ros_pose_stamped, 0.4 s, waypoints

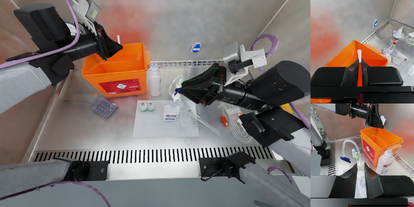R 237 -88 289, 34 94 4, 94 -34 -3, 17. L 439 124 286, 68 -72 -16, -73 -68 0, 5. Camera 52 -4 559, 44 -2 -90, -3 -100 0
right_pose: {position: {x: 0.2373, y: -0.0876, z: 0.2887}, orientation: {x: -0.574, y: -0.391, z: -0.583, w: 0.423}}
right_gripper: {position: 0.0170}
left_pose: {position: {x: 0.4385, y: 0.1242, z: 0.2855}, orientation: {x: 0.697, y: -0.304, z: 0.596, w: 0.257}}
left_gripper: {position: 0.0050}

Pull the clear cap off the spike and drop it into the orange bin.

right_pose: {position: {x: 0.2393, y: -0.0888, z: 0.2857}, orientation: {x: -0.577, y: -0.390, z: -0.583, w: 0.419}}
right_gripper: {position: 0.0000}
left_pose: {position: {x: 0.4375, y: 0.1261, z: 0.2745}, orientation: {x: 0.706, y: -0.303, z: 0.586, w: 0.258}}
left_gripper: {position: 0.0007}
